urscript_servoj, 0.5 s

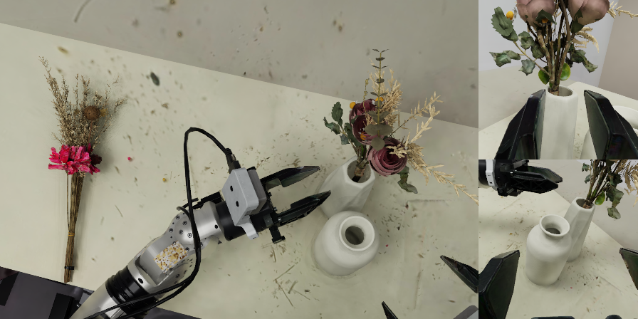R joints 4 -54 -39 -33 41 32 57, 249 -183 185, 65 68 -35, 76 -61 21, 82. L joints -35 21 -25 1 -38 6 -18, 348 -48 162, 56 -81 18, -83 -55 11, 29. Camera 137 -1 844, 30 8 -95, 24 -97 0
servoj([0.0670, -0.9423, -0.6792, -0.5806, 0.7097, 0.5607, 0.9905]) # right
rq_move(0) # right
servoj([-0.6117, 0.3613, -0.4343, 0.0240, -0.6603, 0.0984, -0.3091]) # left
rq_move(164) # left

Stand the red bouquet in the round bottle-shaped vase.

servoj([-0.6051, 0.3722, -0.4258, 0.0093, -0.6731, 0.1164, -0.2990]) # left
rq_move(160) # left
